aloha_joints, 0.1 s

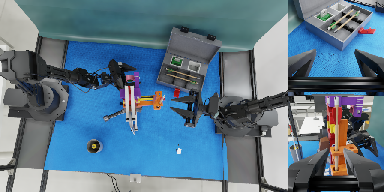R joints 17 -24 71 29 -57 -18, -12 -133 253, 12 99 6, 99 -12 0, 25. L joints 15 11 49 -8 -42 -1, 142 29 120, 35 -88 -32, -92 -39 8, 66. Camera -195 -21 1047, 25 1 -97, 8 -100 1
[0.268, 0.189, 0.851, -0.144, -0.727, -0.010, 1.00, 0.288, -0.425, 1.242, 0.499, -0.988, -0.317, 0.38]

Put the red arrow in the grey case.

[0.268, 0.189, 0.851, -0.144, -0.727, -0.010, 1.00, 0.244, -0.367, 1.192, 0.444, -0.982, -0.274, 0.37]
